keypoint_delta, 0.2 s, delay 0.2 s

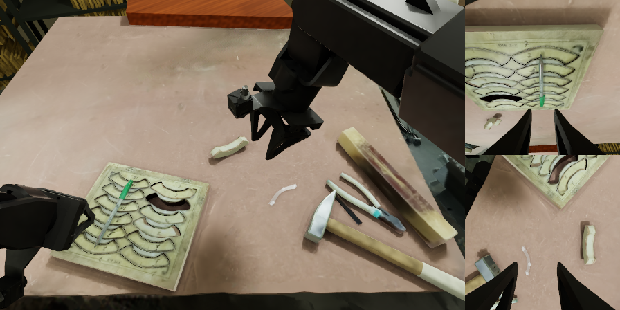R 56 341 265, -33 93 -18, -47 1 88, 43. L -245 396 156, 8 93 36, -97 -1 24, 25. Camera 500, 0 81 58, 100 0 0

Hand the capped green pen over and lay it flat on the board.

R500500500502500496498500504 L498488499499500502508499500
